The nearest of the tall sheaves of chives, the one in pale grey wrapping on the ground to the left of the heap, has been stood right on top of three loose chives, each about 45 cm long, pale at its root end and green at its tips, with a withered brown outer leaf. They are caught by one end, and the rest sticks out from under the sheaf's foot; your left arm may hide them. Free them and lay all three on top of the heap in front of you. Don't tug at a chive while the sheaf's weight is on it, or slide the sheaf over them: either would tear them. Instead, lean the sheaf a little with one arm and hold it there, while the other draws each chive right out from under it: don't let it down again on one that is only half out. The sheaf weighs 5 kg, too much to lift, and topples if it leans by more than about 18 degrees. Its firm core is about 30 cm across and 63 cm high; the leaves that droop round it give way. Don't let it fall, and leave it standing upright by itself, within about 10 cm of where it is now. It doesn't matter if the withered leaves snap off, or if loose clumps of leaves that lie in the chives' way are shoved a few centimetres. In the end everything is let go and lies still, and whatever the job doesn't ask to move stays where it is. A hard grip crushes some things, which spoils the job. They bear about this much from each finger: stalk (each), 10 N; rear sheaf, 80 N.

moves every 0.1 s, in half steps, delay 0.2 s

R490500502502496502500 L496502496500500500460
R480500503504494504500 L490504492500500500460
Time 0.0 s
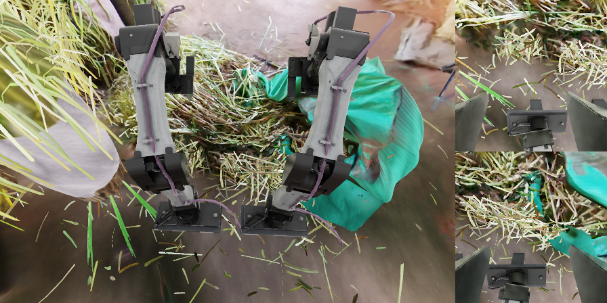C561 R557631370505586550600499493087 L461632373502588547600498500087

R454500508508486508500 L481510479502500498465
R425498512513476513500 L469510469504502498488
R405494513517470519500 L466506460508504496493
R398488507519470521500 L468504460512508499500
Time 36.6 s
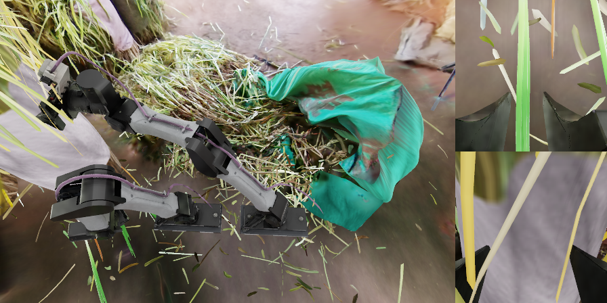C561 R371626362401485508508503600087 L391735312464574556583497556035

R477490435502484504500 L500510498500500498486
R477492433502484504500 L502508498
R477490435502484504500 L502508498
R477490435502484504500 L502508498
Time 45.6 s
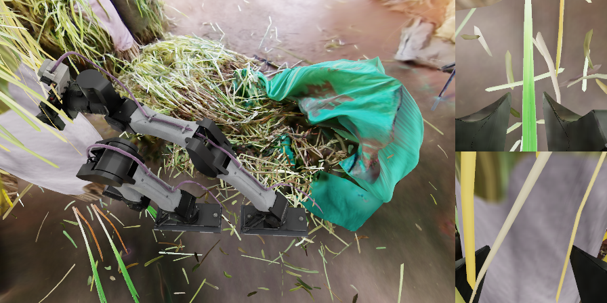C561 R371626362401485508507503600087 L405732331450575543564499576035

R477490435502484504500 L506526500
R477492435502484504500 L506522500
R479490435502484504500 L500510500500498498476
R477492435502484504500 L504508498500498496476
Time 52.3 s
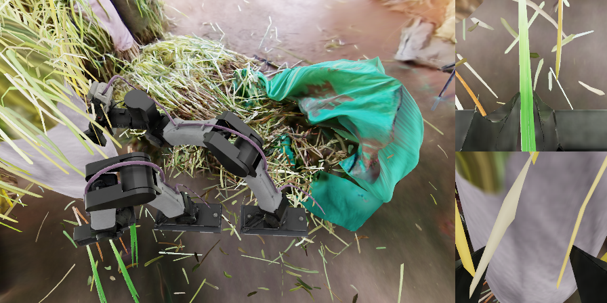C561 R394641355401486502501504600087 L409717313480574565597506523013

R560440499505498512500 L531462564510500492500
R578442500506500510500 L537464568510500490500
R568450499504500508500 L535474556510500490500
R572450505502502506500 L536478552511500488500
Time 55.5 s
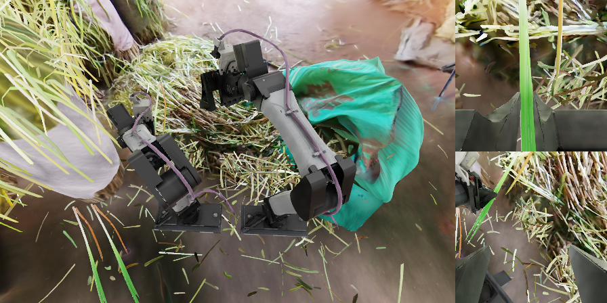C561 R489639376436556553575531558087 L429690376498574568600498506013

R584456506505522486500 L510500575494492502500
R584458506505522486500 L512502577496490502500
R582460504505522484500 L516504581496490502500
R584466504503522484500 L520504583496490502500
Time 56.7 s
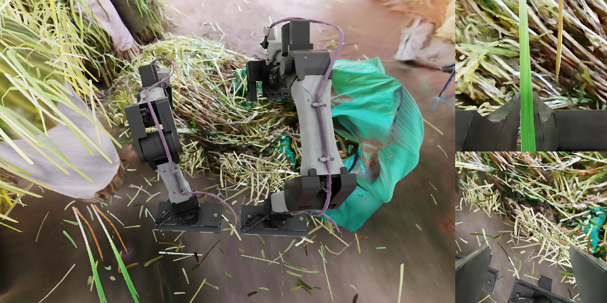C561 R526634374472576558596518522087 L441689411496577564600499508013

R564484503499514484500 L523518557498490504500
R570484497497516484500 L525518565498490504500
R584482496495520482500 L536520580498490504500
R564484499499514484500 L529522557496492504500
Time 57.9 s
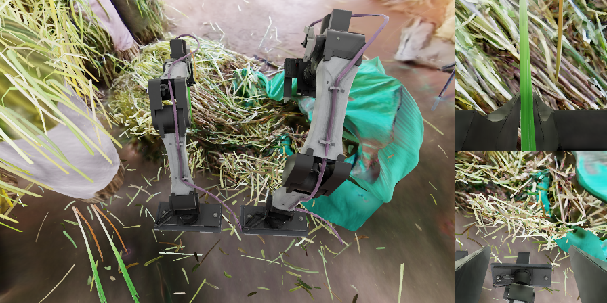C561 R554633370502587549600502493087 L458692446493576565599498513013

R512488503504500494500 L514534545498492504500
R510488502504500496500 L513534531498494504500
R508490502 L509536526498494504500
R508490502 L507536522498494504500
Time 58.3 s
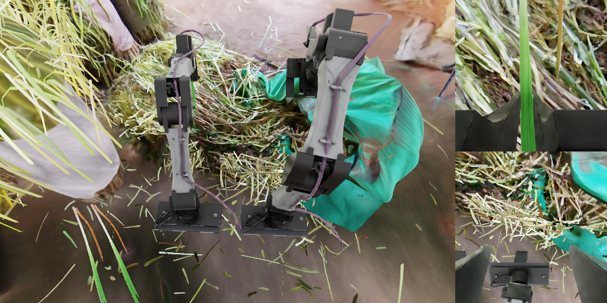C561 R555632370503587549600501493087 L460694452492575565599498515013

R506490502 L505536520498496504500
R504492502 L507538516496496504500
R502494502 L507536516496496504500
L505536516498496504500
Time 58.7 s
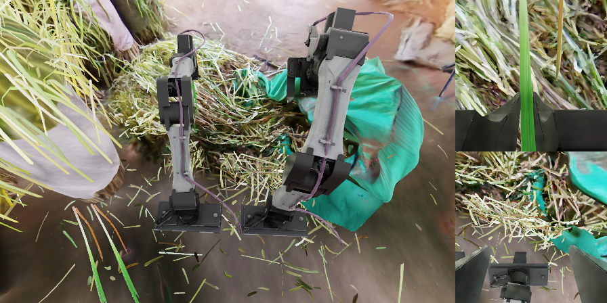C561 R556631370503587550600500493087 L460695455491575566599498516013

L505538514
L506534510498496504500
L506528510
L506524510
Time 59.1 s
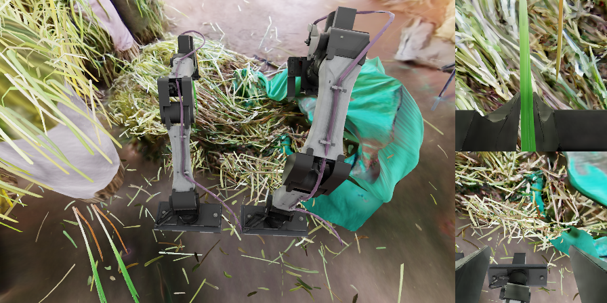C561 R556631370504586550600500493087 L460698456491576565599498516013

L506520510
L506522510
L506520506
L504514502
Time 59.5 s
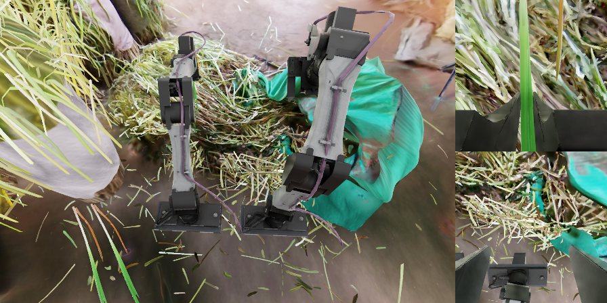C561 R556631370504586550600500493087 L460699457490575565599498517013

L500504502
L498496504
hold
hold
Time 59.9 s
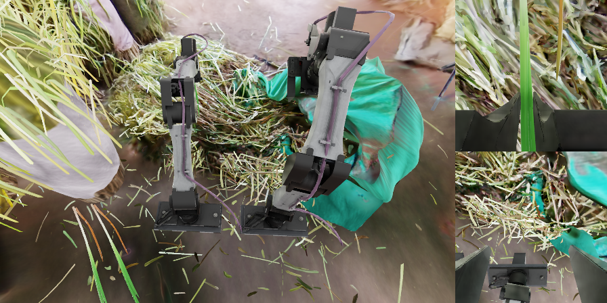C561 R556631370504586550600500493087 L461701457489576564598500517013

hold
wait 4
L500514498
L500524498
L500524496498502500519
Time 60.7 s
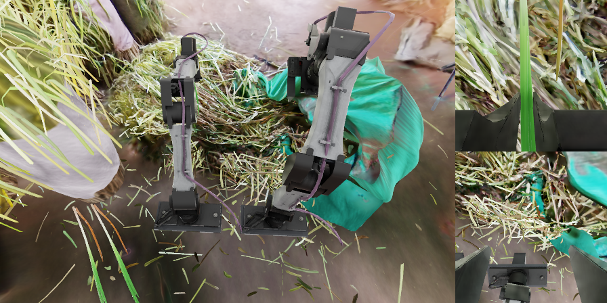C561 R556631370504586550600500493087 L461701458488575565598500518013

L500526490494502500519
L501526486492502500512
L501522486494502500500
L501518488
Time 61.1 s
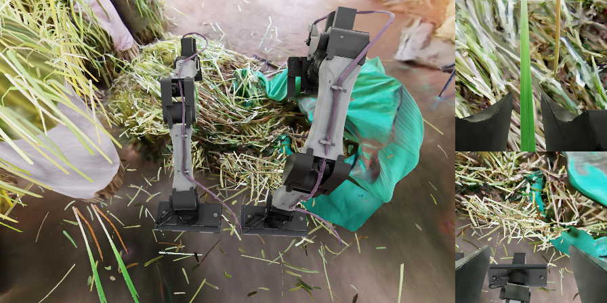C561 R556631370504586550600500493087 L461701459488574566598500518031

L501518488
L501506482
L501492480
L498466466
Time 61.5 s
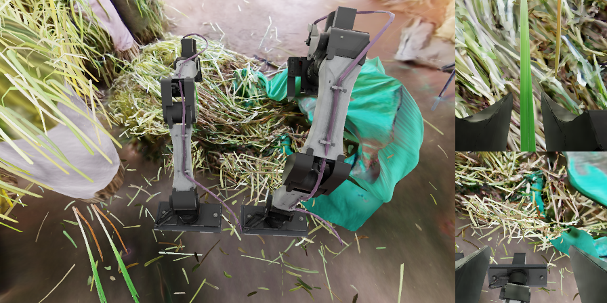C561 R556631370504586550600500493087 L461702459488575565598500518031

L492436454500502498500
L483414439502504496500
L477398433504506494500
L471408437506506494500
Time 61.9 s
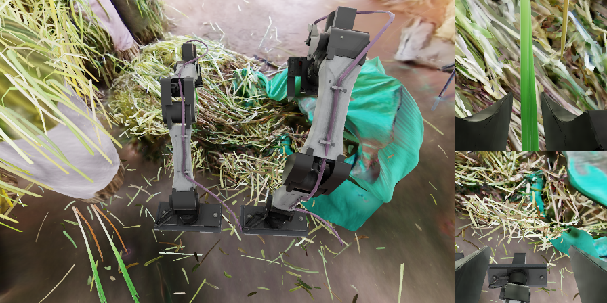C561 R556631370504586550600500493087 L461705452489579561598500517031

L461426432504506496500
L461442426502506496500
L464448422502508496500
L462448424506508496500
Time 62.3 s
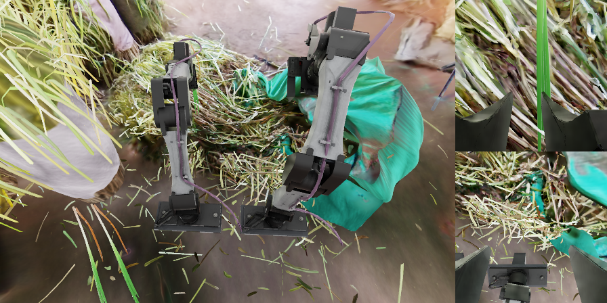C561 R556631370504586550600500493087 L457697440492580559599498516031

L461448426508508496500
L462450424508508496500
L464456422506508496500
L464462422506508498500
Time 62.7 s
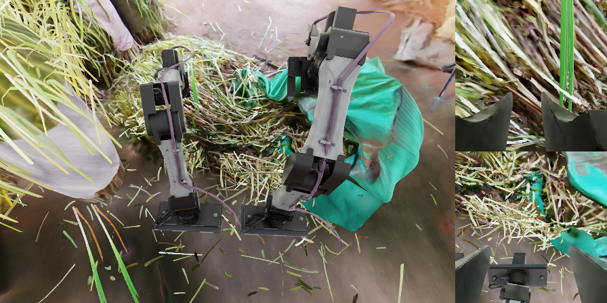C561 R556631370504586550600500493087 L451696426495582557599495516031

L466464424506510498500
L476466451508508500500
L478470449508508500500
L477474439508508500500
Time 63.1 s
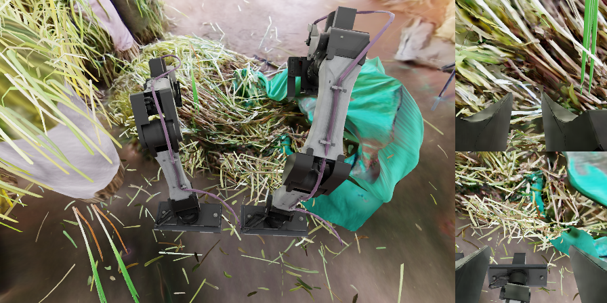C561 R556631370504586550600500493087 L445694413497583555599493515031

L470478422506506500500
L474472449508506500500
L478476449510506500500
L479482439508508500500
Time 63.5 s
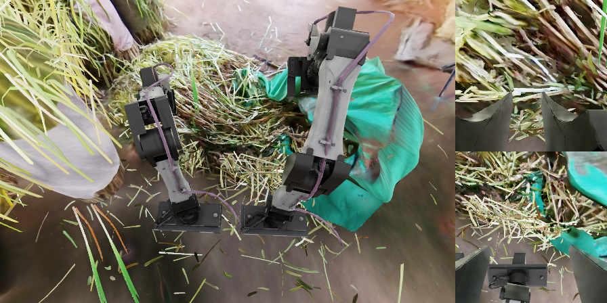C561 R556631370504586550600500493087 L441695403498584554599492514031

L474488421506506500500
L480482449508506502500
L485486447508508502500
L485492437506508502500
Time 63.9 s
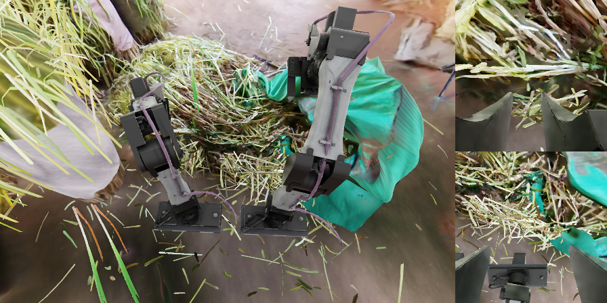C561 R556631370504586550600500493087 L437695392499584554599492515031

L478496421506504502500
L478496421508504504500
L480498421508506504500
L483498429508506504500
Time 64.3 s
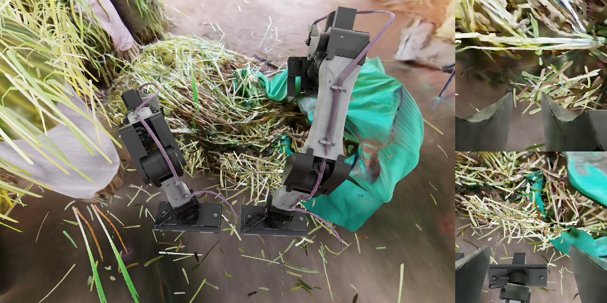C561 R556631370504586550600500493087 L434697381499585553598491515031

L483502429508506504500
L488504425508506502500
L491502439508506502500
L493504440508508504500
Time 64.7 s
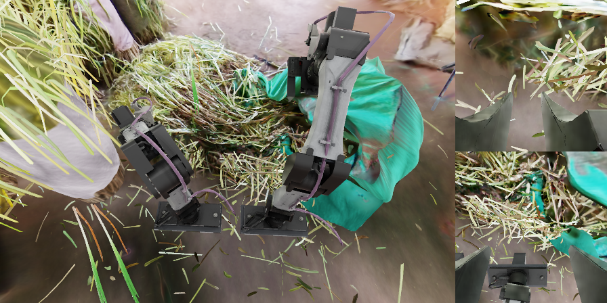C561 R556631370504586550600500493087 L430700368497584554598492517031

L493508434508506504500
L496504450506506504500
L496504452506506504500
L495504448508504506500
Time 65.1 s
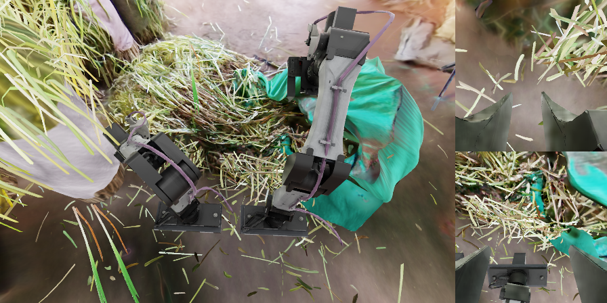C561 R556631370504586550600500493087 L428703357496584554598492519031

L493510434508502506500
L493510434508502506500
L493508440508502506500
L493508444510502508500
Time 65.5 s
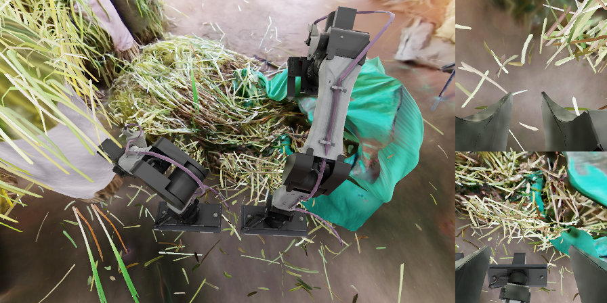C561 R556631370504586550600500493087 L426705346493584554597493523031

L491506447510502508500
L490504449510502508500
L488502451510502510500
L488504451510502510500
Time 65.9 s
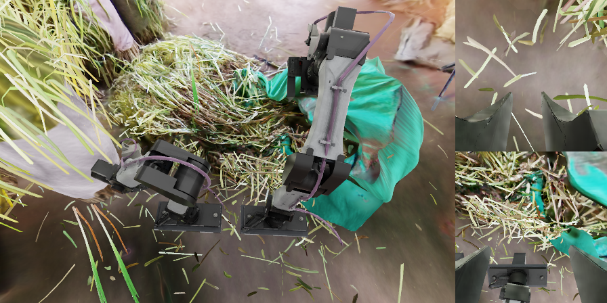C561 R556631370504586550600500493087 L423708335489583554596494528031

L486504453508500508500
L484504453508500506500
L482504453508498506500
L472500451510498510500
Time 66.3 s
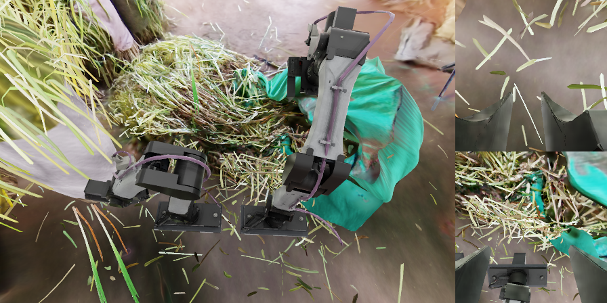C561 R556631370504586550600500493087 L420710326484582554594496533031

L462494450509498512500
L454490448509496514500
L447488443509496518500
L447490437507494516500
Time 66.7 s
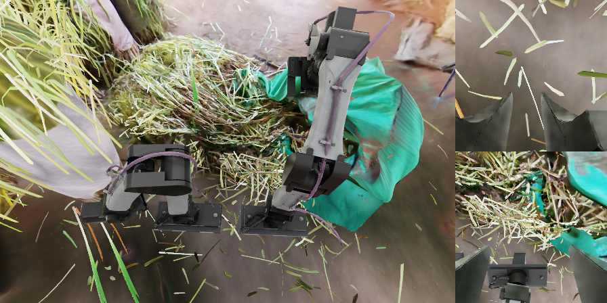C561 R556631370504586550600500493087 L417713315481582555591495540031

L447494433507494516500
L447498429507494516500
L458494450507498514500
L460498450505498514500
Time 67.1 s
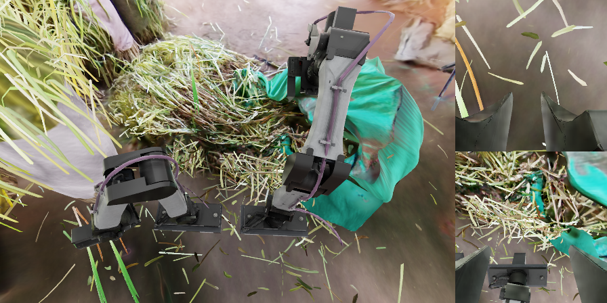C561 R556631370504586550600500493087 L412714305475580554588496547031

L459500442505494514500
L459502440505494512500
L461506436505494512500
L463512434507492512500
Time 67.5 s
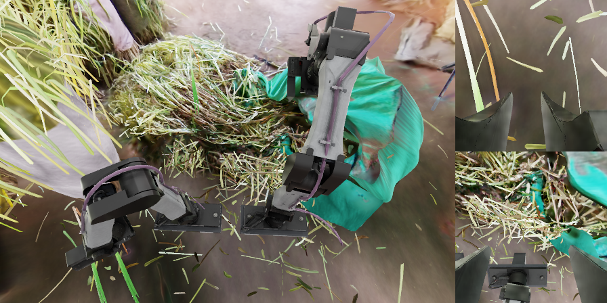C561 R556631370504586550600500493087 L408717295471579554586496551031

L465514432507492512500
L469518430505492512500
L473520429505494512500
L477518435505494512500
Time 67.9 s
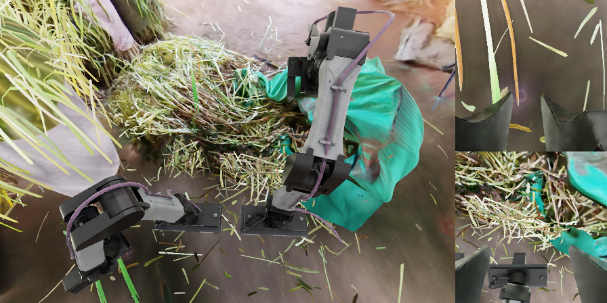C561 R556631370504586550600500493087 L404722284467578554583496556031

L485516443503496512500
L490512453503498512500
L494510462504500510500
L494506468504500510500
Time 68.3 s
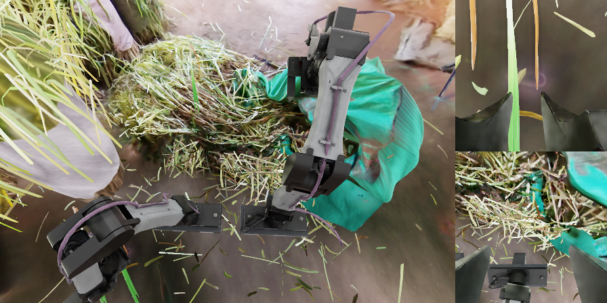C561 R556631370504586550600500493087 L403728273464576554580495560031

L489498477502500510500
L491496480502500510500
L493498482502500510500
L497500480502500510500
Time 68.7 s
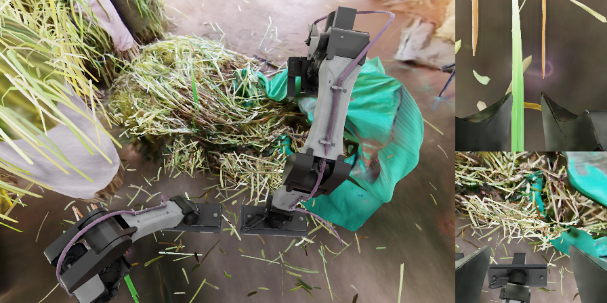C561 R556631370504586550600500493087 L404730270464576554580495560031

L497500480502500508500
L495498482502500508500
L495498482502500508500
L497498484502500508500
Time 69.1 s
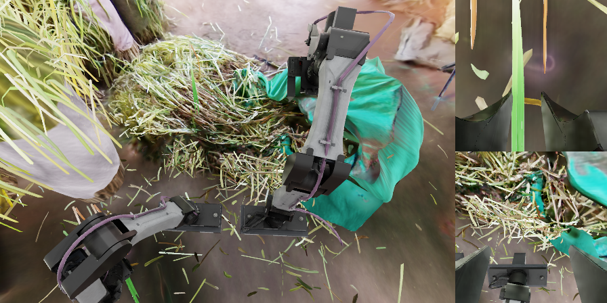C561 R556631370504586550600500493087 L405732268463575554580496560031

L495496486500500508500
L492492490500500508500
L490490492500500508500
L490490492500500506500
